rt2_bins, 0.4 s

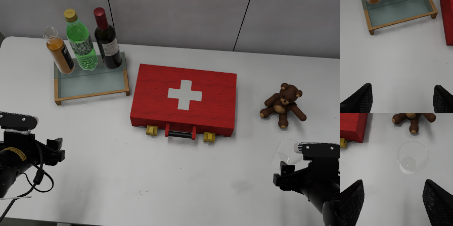R 239 -280 232, 61 8 -79, 9 -100 -3, 59. L 242 286 232, 61 -5 -79, -5 -100 2, 59. Camera 4 -22 954, 42 4 -91, 10 -99 0

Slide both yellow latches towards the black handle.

0 127 128 128 126 128 127 101 128 128 128 126 128 128 102
